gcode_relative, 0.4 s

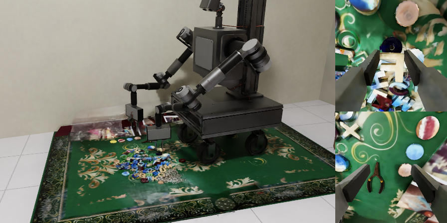R 460 -283 113, 0 0 -100, 35 -94 0, 55. L 359 -50 56, -8 -21 -98, -98 20 3, 31. Camera 904 1614 945, -32 -88 -34, -94 34 0

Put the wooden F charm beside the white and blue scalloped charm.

T1 G91 G1 X0.0 Y0.0 Z0.0 A0.0 B0.0 C0.0 S53.8
T2 G91 G1 X-50.0 Y5.0 Z1.8 A-4.4 B1.1 C-30.4 S27.3
